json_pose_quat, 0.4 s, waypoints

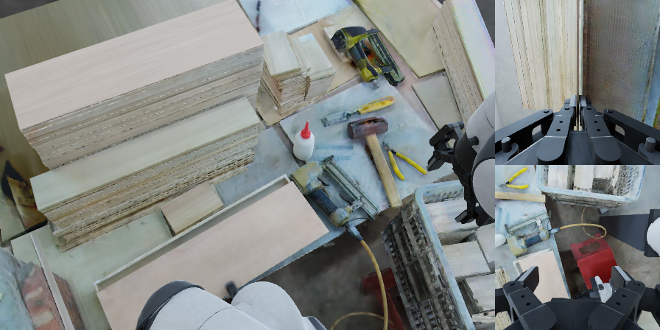R 327 -326 508, -2 1 -100, -100 -1 2, 85. L 352 31 95, 96 29 2, 2 0 -100, 4. Camera 156 48 1097, 45 -13 -88, -27 -96 0
{"right": {"position": [0.327, -0.326, 0.508], "rotation": [0.003, 0.709, -0.705, -0.008], "gripper": 0.085}, "left": {"position": [0.352, 0.031, 0.095], "rotation": [0.573, -0.561, 0.418, -0.427], "gripper": 0.004}}

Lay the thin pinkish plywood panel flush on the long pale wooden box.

{"right": {"position": [0.328, -0.314, 0.486], "rotation": [0.005, 0.678, -0.735, -0.021], "gripper": 0.041}, "left": {"position": [0.341, 0.027, 0.093], "rotation": [0.575, -0.563, 0.414, -0.425], "gripper": 0.019}}
